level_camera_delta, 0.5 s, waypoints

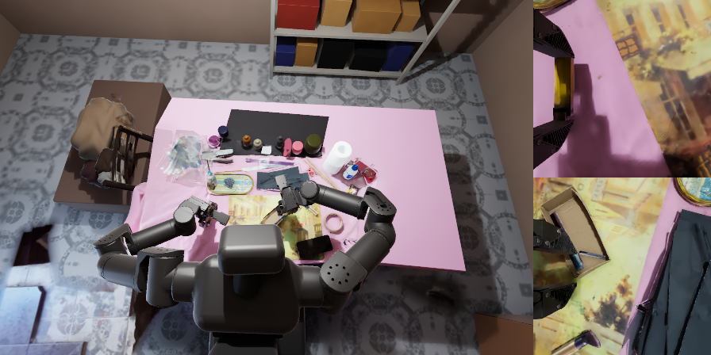R 101 1223 257, -1 100 -1, 96 1 29, 40. L -275 1271 235, 0 100 -1, -40 -1 -92, 82. Camera 1295, 0 94 33, 100 0 0

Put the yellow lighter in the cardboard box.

R609504520501445499502 L579455504501513499487
